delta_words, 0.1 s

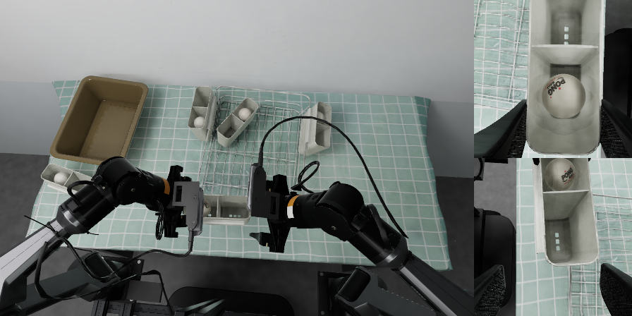R 40 637 146, -50 86 13, 9 -10 99, 74. L -99 670 174, 44 89 7, -2 9 -100, 52. Camera 908, 0 92 40, 100 0 0

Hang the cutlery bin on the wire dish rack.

R right 0 open 1 L right 4 down 5 near 1 tipaway 1 cw 1 tipleft 1 close 15
